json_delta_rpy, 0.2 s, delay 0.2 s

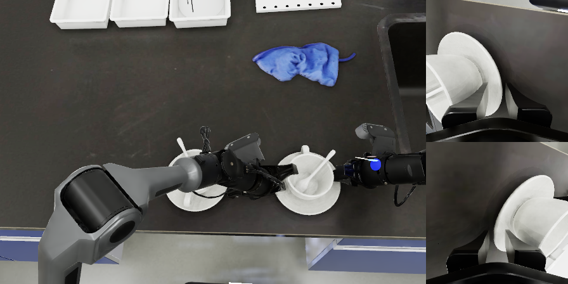R 329 -212 26, 17 61 -77, -17 79 59, 24. L 297 -69 27, 14 -53 -84, -17 82 -54, 24. Camera 13 -7 853, 43 9 -90, 6 -100 -7

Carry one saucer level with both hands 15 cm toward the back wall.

{"right": {"position": {"x": 0.3, "y": 0.0, "z": 0.3}, "rotation": {"roll": 0.2, "pitch": 0.5, "yaw": -0.1}, "grip": 0.04}, "left": {"position": {"x": 0.7, "y": -0.1, "z": 0.0}, "rotation": {"roll": -0.2, "pitch": 0.0, "yaw": 0.2}, "grip": 0.04}}
